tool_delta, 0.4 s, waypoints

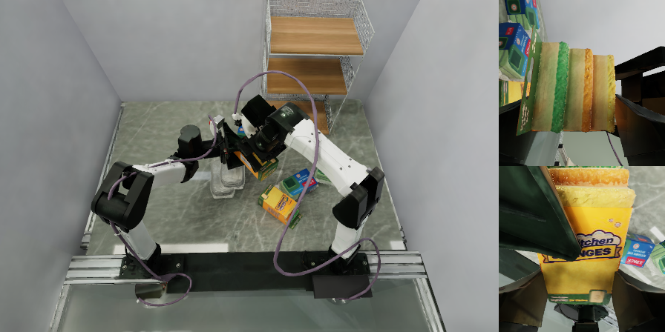R 51 720 445, -23 94 26, 73 0 68, 67. L 5 733 485, 97 6 24, 8 -100 -6, 85. Camera 951, 1 86 51, 100 -1 0

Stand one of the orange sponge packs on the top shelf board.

R500500499500502500483 L503504500500502502465
